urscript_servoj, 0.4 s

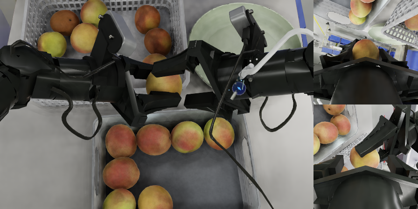R joints 17 96 -67 68 52 -7, 330 -17 169, 19 83 -53, 11 51 85, 79. L joints -20 98 -65 -76 48 88, 339 5 153, 21 -85 -48, 90 37 -25, 50. Camera 3 1 726, 47 2 -88, 1 -100 -2
servoj([0.2925, 1.6751, -1.1744, 1.1821, 0.9135, -0.1211]) # right
rq_move(17) # right
servoj([-0.3498, 1.7187, -1.1307, -1.3197, 0.8439, 1.5371]) # left
rq_move(104) # left

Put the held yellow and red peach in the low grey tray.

servoj([0.3333, 1.7144, -1.1815, 1.2067, 0.8525, -0.1418]) # right
rq_move(31) # right
rq_move(119) # left
